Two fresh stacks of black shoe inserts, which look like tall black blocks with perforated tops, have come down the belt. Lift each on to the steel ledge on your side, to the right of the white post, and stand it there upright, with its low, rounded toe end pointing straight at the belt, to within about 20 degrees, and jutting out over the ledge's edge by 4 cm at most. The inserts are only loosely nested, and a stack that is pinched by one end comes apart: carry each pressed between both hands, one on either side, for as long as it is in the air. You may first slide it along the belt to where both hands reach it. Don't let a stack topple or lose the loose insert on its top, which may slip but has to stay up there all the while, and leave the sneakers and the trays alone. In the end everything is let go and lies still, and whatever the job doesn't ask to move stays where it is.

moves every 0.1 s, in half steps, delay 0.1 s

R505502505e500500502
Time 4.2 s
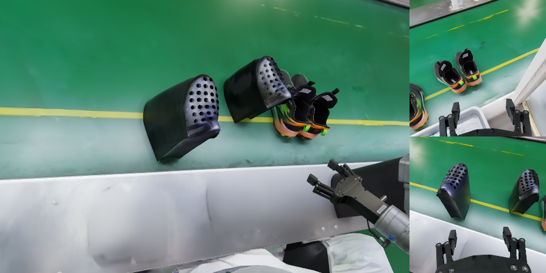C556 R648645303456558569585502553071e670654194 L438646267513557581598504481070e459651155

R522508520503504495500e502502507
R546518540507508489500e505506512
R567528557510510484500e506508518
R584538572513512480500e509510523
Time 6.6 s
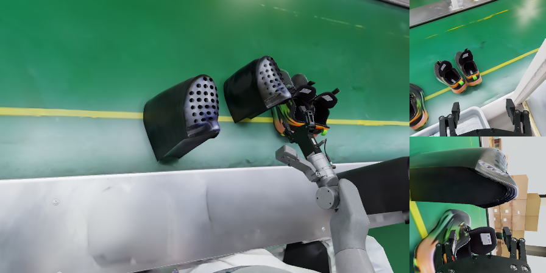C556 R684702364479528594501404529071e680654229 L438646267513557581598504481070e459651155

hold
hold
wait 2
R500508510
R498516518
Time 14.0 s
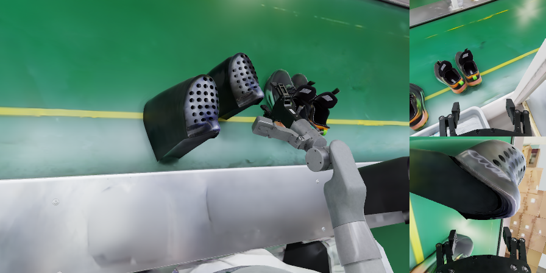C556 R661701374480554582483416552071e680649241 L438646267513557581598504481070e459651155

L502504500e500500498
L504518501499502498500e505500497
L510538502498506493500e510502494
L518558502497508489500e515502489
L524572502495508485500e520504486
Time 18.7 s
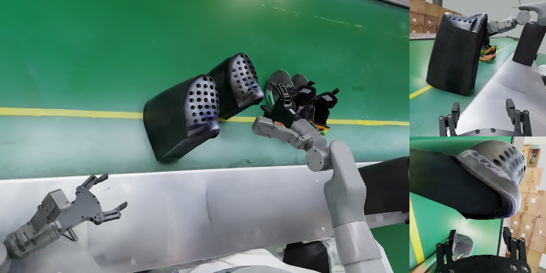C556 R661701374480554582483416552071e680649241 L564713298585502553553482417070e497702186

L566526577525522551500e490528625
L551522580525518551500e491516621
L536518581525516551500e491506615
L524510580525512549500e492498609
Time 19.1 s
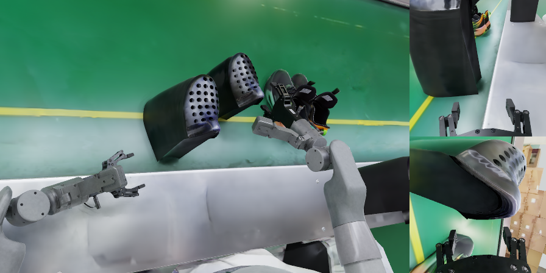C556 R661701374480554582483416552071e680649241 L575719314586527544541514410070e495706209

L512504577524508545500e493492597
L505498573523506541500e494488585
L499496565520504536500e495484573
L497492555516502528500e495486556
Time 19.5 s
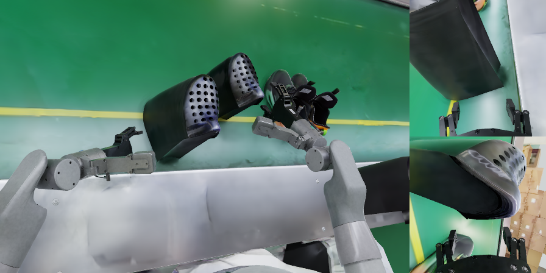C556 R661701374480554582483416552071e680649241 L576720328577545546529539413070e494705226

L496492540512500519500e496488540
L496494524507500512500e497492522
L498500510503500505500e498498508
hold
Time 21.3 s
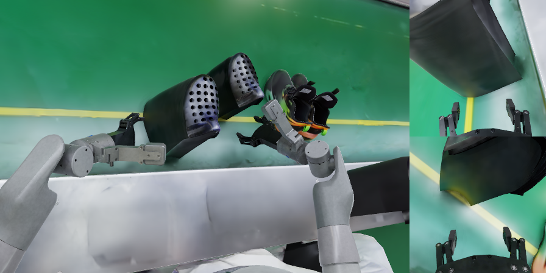C556 R653726353466580550570486570071e675664241 L575719334572549548525547415070e494703232

R382492443459514568500e481534504
R398478455466508558500e483528504
R423472469475504543500e486522505
R453480482485504527500e491514502
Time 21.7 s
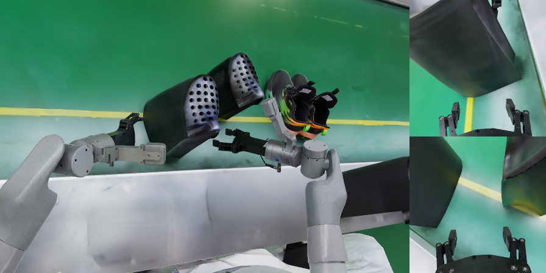C556 R632723343436570533570534563071e672670241 L575719334572549548525547415070e494703232

R481492493495502511500e496506499
hold
hold
hold
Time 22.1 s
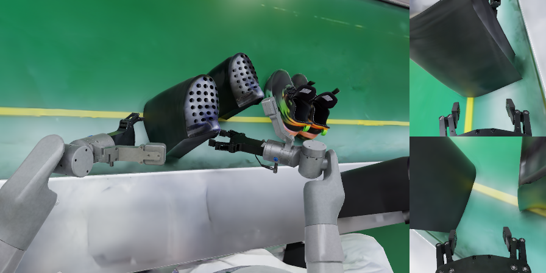C556 R629722343434567532569538562071e671671241 L575719334572549548525547415070e494703233

hold
R489506502502498500460 L505504505
R481510504501496502460 L510510509496498499500
R474512506503494503460 L512512511495498497500
R475512508505494503460 L512512511e491492519
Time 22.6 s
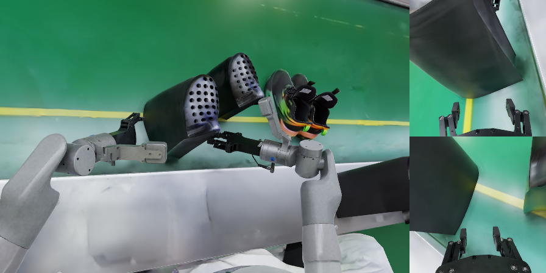C556 R627723343432566532567538564035e670672242 L577721335573549548526545414070e494703233

R480510506503496503471 L508510508e483492519
R480510506501496502487e500498510 L504514509498498501500
R478512507503496503500e499498512 L508516510496498499500
R480512507504496501500 L512512509497500497500
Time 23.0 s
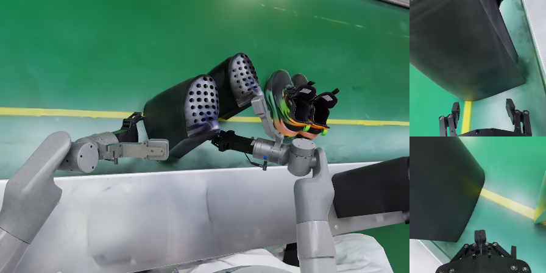C556 R622725344429564531564538567000e668674244 L579723337573549548528543414070e494701236

R478512507504496501500 L512510509497500497500e493490521
R475512508505494503500 L511510513496498499500e491488522
R478512507505494503500 L505516512498498501500
R476512507503494503500 L510514511496500499500
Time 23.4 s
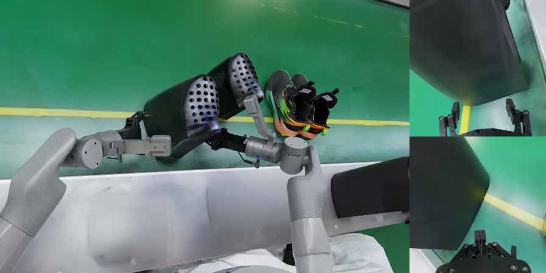C556 R617728345427561530560537571000e667675246 L581726339573550547529541413070e494700239

R474512506503494503500 L514512510497500497500
R476510507505494503500 L512510511497498497500e495490519
R478512507505494503500 L510512511e491488520
R475512508505494503500e494500517 L502516511496500501500
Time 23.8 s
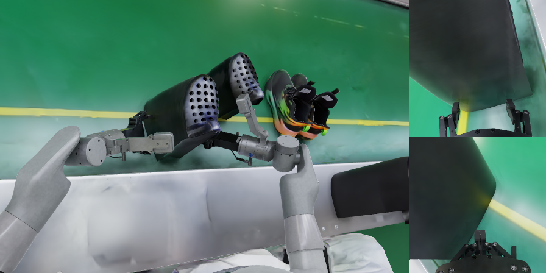C556 R613730346425559529557536574000e665677248 L584728340574549547530538413070e495699242

R480510506503494503500e498496516 L502512507
R485510505505492503500 L508508508497498497500
R482510508507492504500 L510508511
R479508503503494505500 L513502505499500498500e493490519
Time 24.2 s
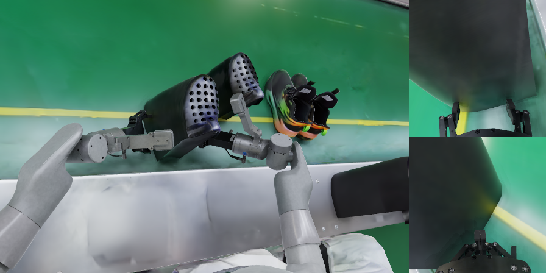C556 R609732347422556528552534578000e664677250 L585731342574550546531536412070e496698244

R482500496 L516492502499502498500e487488520
R483498492499496504500 L513492497500504498500
R476496488499494504500e505492503 L518488494
R478492489499494504500e507488504 L516484494503504497500
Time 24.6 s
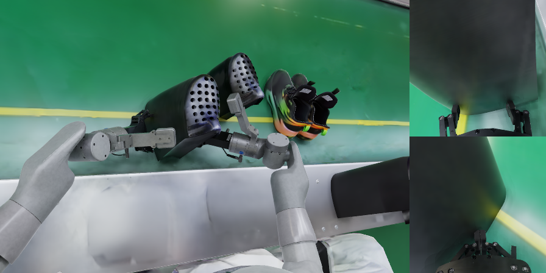C556 R607732348421555527551534579000e663678251 L587731343574549545531534411070e495696247

R480488491499494504500 L515478495e489492512
R480478491501494506500 L515470495e485490513
R479470493501496506500 L515462495
R480462491501496504500 L515454495
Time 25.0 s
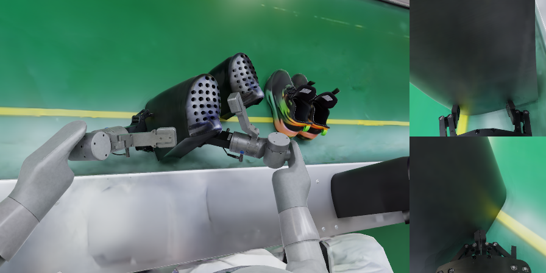C556 R607731348421554527550534579000e664676252 L587729343574549545531535411071e493695248

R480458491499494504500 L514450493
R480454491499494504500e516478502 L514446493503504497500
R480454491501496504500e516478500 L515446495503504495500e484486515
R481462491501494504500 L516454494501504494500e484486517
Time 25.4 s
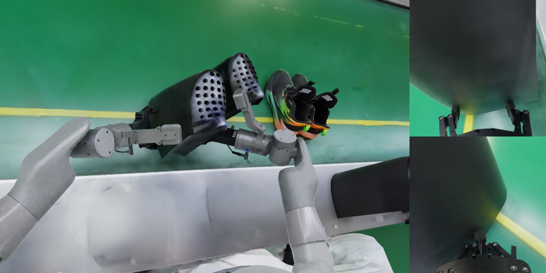C556 R607724348421555527551534579000e666673251 L587723343574549545531535411071e492695249

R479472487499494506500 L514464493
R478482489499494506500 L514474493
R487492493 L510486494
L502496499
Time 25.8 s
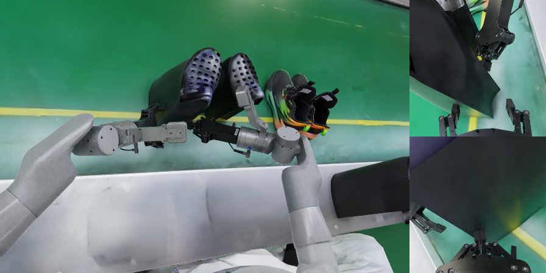C556 R604719346418552525547535581000e668672251 L589717342576547545530535411071e490693251

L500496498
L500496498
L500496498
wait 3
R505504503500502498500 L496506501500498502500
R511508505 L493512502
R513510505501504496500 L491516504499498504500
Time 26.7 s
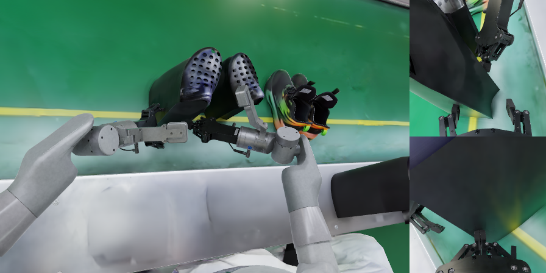C556 R605720347419553525548535580000e668672251 L589717342576547544530535411071e490693251

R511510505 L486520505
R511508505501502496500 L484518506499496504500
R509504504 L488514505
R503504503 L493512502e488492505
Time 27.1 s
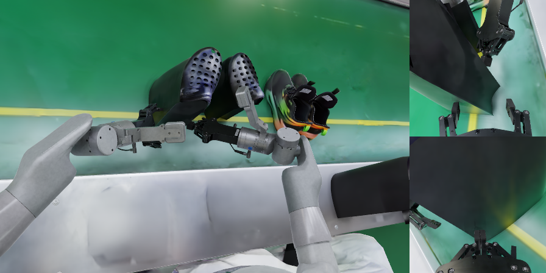C556 R606721347420554526550534580000e668672251 L588719342575549545531535411071e489693251

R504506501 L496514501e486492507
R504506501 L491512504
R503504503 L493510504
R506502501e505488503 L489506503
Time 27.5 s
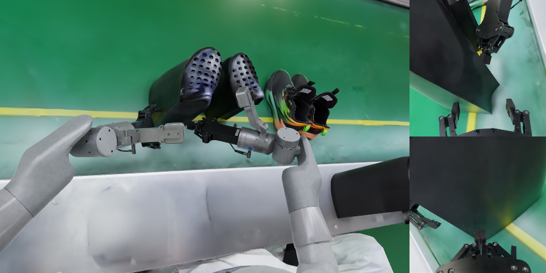C556 R607722348421555527550534580000e668671251 L587720342575549545531535411071e487692252

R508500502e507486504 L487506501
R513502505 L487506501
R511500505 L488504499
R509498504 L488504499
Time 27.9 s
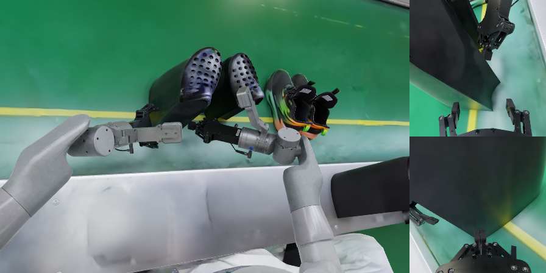C556 R608722348420554527550534580000e668670252 L586720342574549545531535412071e487692251

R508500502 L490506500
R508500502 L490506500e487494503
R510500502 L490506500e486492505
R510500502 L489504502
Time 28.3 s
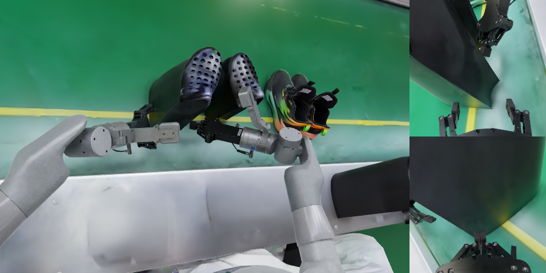C556 R609722348420554527550534580000e668670252 L585720342575549545531534411071e485691251

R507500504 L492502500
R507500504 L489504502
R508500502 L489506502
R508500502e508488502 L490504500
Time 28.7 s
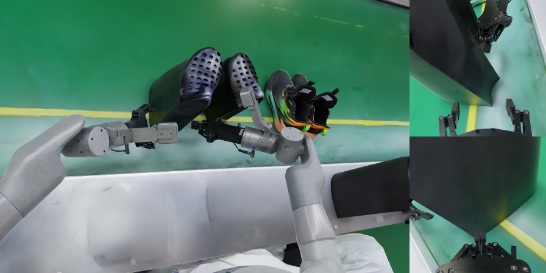C556 R610722349420554527550534580000e669669253 L583720342574549545531535412071e484691251

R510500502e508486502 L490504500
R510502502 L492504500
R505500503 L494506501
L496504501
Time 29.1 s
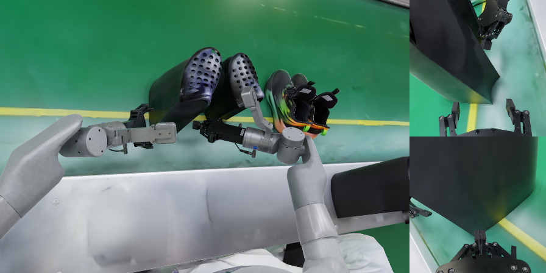C556 R611722349421555527550534580000e669668253 L583720342574549545531535412071e483691251

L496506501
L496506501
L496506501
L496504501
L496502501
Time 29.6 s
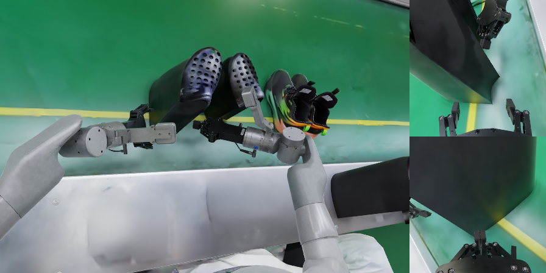C556 R612722349421554527550534580000e669668253 L582720342574549545531535412071e483691251

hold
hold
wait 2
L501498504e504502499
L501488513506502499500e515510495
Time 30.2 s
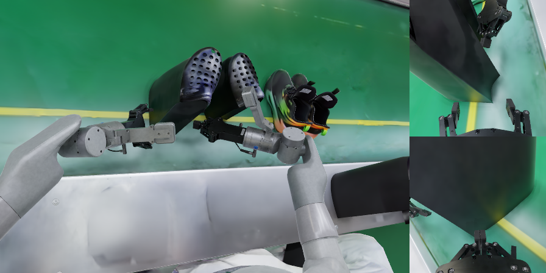C556 R612722349421555527550533580000e669668253 L582721342574549546531535412071e483691250

L503480521513504497500e531518489
L498482526513504497500e543524482
L488496526513504499500e553528478
L478512522510502502500e556526472
